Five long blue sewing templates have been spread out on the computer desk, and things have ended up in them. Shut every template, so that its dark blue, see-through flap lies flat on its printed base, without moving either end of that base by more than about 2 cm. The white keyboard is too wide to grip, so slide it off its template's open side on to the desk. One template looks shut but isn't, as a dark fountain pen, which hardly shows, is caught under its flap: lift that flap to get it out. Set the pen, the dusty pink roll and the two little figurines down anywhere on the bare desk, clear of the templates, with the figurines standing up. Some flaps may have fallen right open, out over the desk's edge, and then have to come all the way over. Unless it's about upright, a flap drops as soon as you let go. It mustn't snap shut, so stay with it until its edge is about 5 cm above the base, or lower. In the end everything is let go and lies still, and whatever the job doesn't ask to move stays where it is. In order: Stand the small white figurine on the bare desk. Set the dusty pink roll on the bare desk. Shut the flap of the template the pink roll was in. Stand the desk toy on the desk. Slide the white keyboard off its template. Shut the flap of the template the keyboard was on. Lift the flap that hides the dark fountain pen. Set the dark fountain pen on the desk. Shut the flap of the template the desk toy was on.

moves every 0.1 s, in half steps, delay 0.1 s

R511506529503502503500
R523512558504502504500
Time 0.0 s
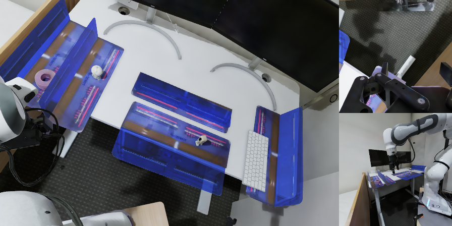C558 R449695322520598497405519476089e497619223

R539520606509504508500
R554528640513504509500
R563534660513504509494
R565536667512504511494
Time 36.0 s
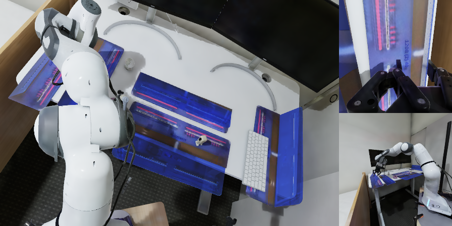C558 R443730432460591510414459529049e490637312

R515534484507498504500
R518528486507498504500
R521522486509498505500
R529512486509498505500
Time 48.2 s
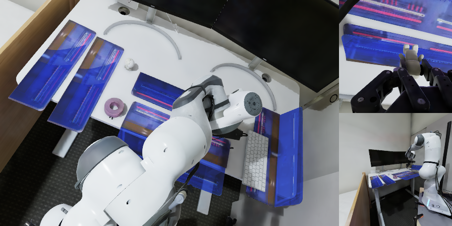C558 R601709381503592539401499510033e514618278

R513524674496540499490
R513522676496540499490
R513518679496538496490
R514518682496538496490
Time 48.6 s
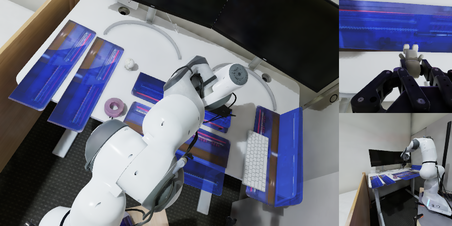C558 R599710405509592538404498528033e517626292

R513526676496536496490
R513538668494536497490
R514566631493530499490
R517588601491522498490
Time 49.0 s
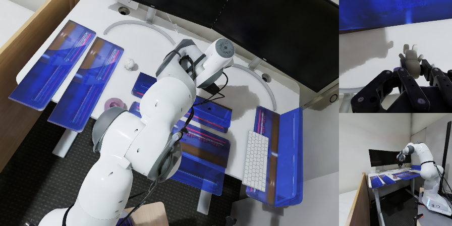C558 R598713428515592537410497544033e519637307

R517594561491514498490
R519588533491508498490
R516566518493506496490
R515546511496504496490
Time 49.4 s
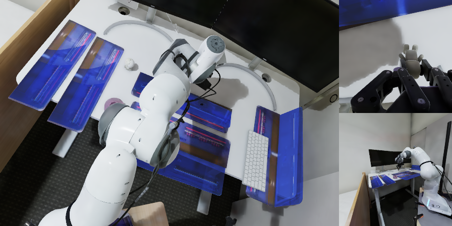C558 R598725435516593534412498548033e522646315

R512534508498504496490
R509530508
R507524507
R507520507
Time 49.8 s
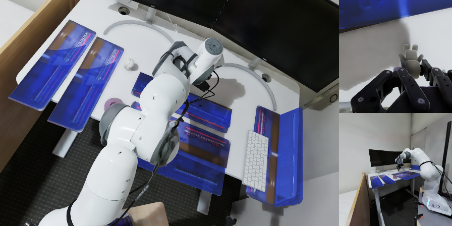C558 R599728435517593533413498549033e522648316

R506518505
R506516505
R506514505
R506516505
R506514505
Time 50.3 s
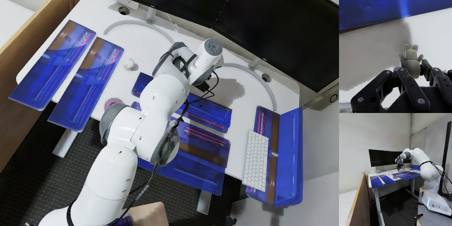C558 R599729435517593533413498549033e522649317

R504510504
R502504504
hold
R500496500
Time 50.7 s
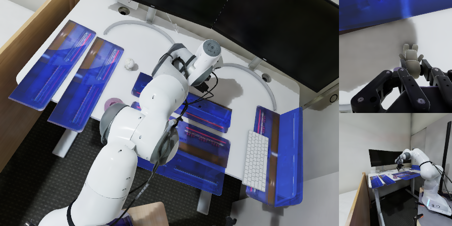C558 R600731436518593533413499550033e522650317

hold
R503498497
hold
hold
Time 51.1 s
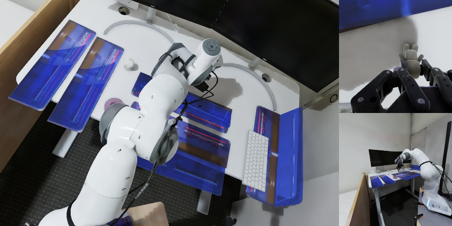C558 R600730436519592533413500550033e522650318

hold
hold
R499500499499500501530
R499500499499500501530
R499500499499500501530
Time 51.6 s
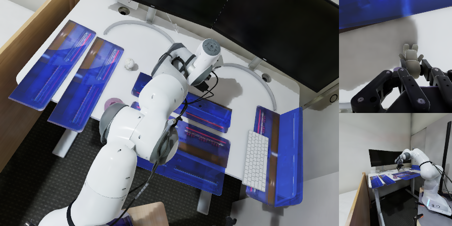C558 R600730436519592533413500550041e522650318

R497502497499500501522
R497502497499500501513
R497502497
R497502497
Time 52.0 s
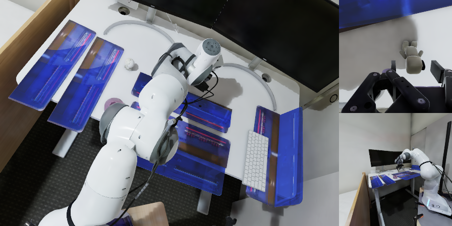C558 R600730436519592533413500550063e522650318

R497502497
hold
hold
hold
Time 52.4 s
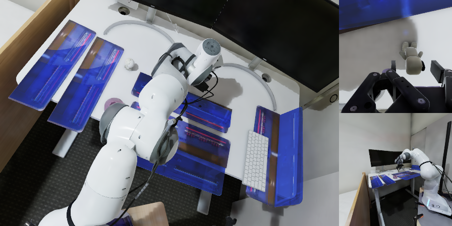C558 R600730436519593532413500550063e522650317

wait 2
R497472494
R494444489
R503418470500504500500
R510402450500510500500
R547428415500524500500
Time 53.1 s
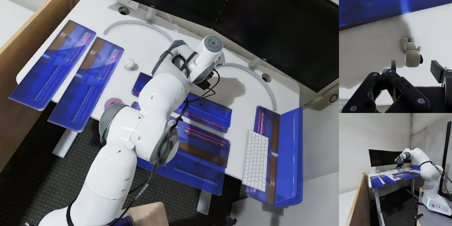C558 R601724435519593533414500551063e522648316

R574464389500534500500
R592502368500542500505
R601520362500546500505
R602522366503548497507
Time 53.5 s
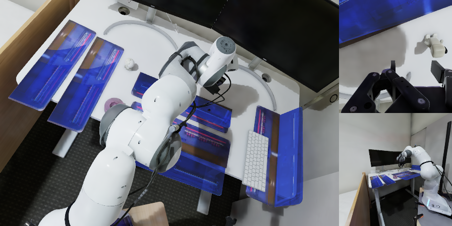C558 R615718419526593527426501567068e523642311

R602520372504548496500
R600516375505546494500
R600514377505546494500
R601512379507546493500
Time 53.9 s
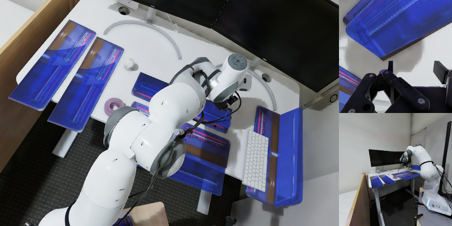C558 R631721402532593520442503581072e525641309

R604512379507548493500
R606514380507548493507
R610516381507548493507
R614518385505546491507
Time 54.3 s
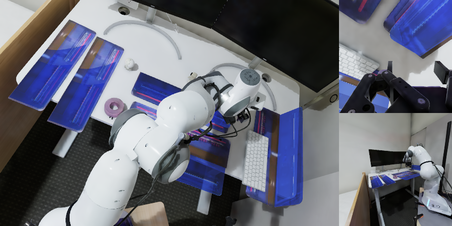C558 R648722381538592511467503594079e529641306

R617520388505546491500
R620520390505546491500
R625518394505548491500
R626518396505548491505
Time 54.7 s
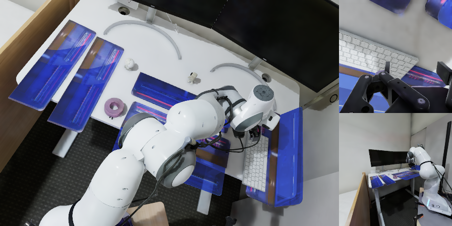C558 R665725362542591501491502600080e535645305

R625520397504548493505
R617520403503544494505
R613518411504542496500
R594514431504534496500
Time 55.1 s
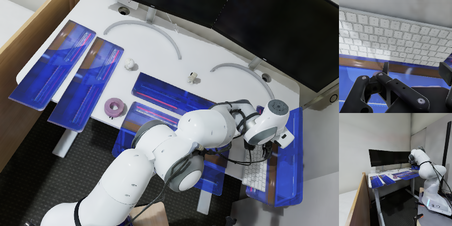C558 R682728344543590491515502599087e544652305

R578510449503528497500
R558508469503520497500
R544504484503514497500
R530502497503508497500
